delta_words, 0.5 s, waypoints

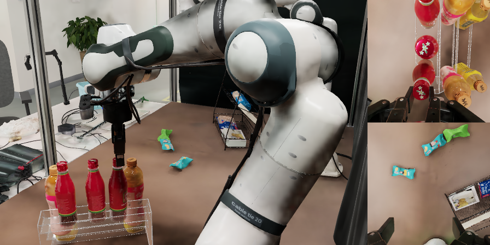R 54 321 1668, 13 99 -5, 36 0 93, 87. L -172 441 928, -1 100 0, -21 0 98, 27. Camera 777, 0 34 94, 100 0 0

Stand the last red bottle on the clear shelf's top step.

R right 0 L down 2 away 4 tipright 1 close 27
